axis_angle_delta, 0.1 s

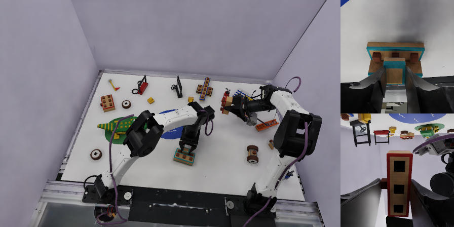R 422 -211 171, 15 79 -59, -97 23 6, 42. L 225 -25 50, -12 3 -99, -23 -97 0, 31. Camera -135 50 882, 56 2 -83, 7 -100 3

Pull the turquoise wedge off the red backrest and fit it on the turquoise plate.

right position: 0.0 0.0 0.0; gripper: 0.0
left position: -0.4 -0.1 -0.1; rotation: 0.22 0.69 -0.69 0.6; gripper: 0.0
